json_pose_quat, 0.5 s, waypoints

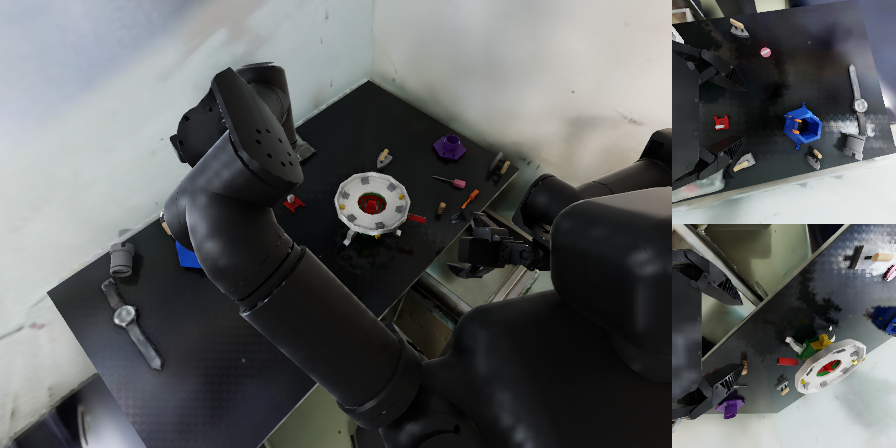R 348 -30 27, 61 33 -72, 79 -23 57, 94. L 487 399 137, -12 13 -98, 93 36 -7, 79. Camera -29 326 767, 54 -12 -83, -21 -98 1
{"right": {"position": [0.348, -0.030, 0.027], "rotation": [0.087, 0.694, 0.614, 0.365], "gripper": 0.094}, "left": {"position": [0.487, 0.399, 0.137], "rotation": [0.086, -0.566, -0.820, -0.018], "gripper": 0.079}}

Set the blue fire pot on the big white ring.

{"left": {"position": [0.474, 0.529, 0.121], "rotation": [0.115, -0.408, -0.904, -0.051]}}
